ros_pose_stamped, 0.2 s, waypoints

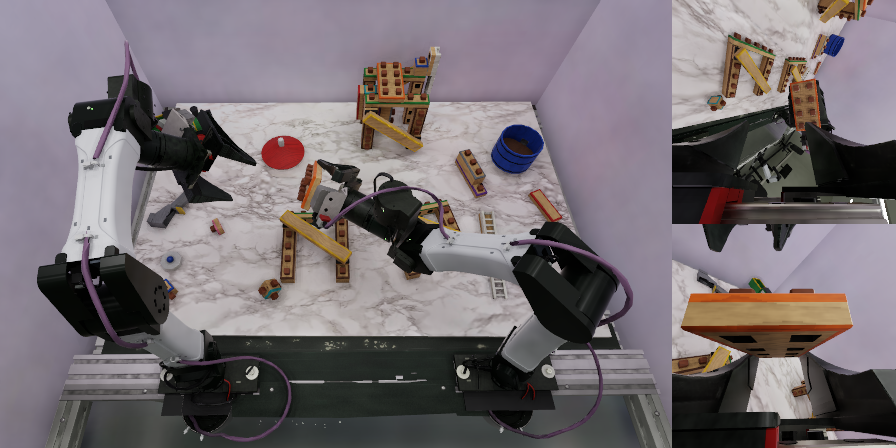R 337 84 225, 53 85 3, 59 -39 71, 63. L 310 230 272, 30 -65 -70, 39 -58 71, 86. Camera -107 49 848, 48 -1 -88, -1 -100 0
right_pose: {position: {x: 0.3369, y: 0.0841, z: 0.2250}, orientation: {x: -0.432, y: -0.545, z: -0.714, w: 0.081}}
right_gripper: {position: 0.0632}
left_pose: {position: {x: 0.3100, y: 0.2300, z: 0.2716}, orientation: {x: 0.887, y: 0.247, z: 0.063, w: 0.384}}
left_gripper: {position: 0.0861}

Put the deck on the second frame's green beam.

right_pose: {position: {x: 0.3493, y: 0.0958, z: 0.2512}, orientation: {x: -0.399, y: -0.517, z: -0.756, w: 0.036}}
right_gripper: {position: 0.0224}
left_pose: {position: {x: 0.3023, y: 0.2005, z: 0.2981}, orientation: {x: 0.866, y: 0.240, z: 0.018, w: 0.439}}
left_gripper: {position: 0.0858}
